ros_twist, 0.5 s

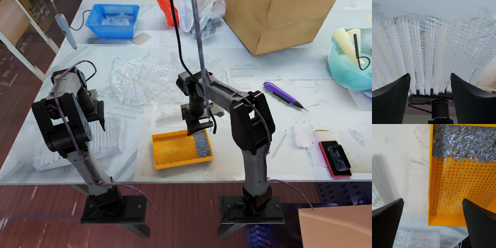R 310 -15 82, -1 -2 -100, -97 -24 2, 79. L 286 358 93, -4 -3 -100, 27 -96 2, 55. Camera -173 -2 838, 54 0 -84, 0 -100 0

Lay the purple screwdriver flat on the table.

right_twist: {linear: {x: 0.045, y: -0.118, z: 0.013}, angular: {x: -0.13, y: -0.26, z: 0.48}}
right_gripper: {position: 0.080}
left_twist: {linear: {x: 0.001, y: 0.000, z: 0.025}, angular: {x: 0.00, y: 0.01, z: 0.00}}
left_gripper: {position: 0.056}
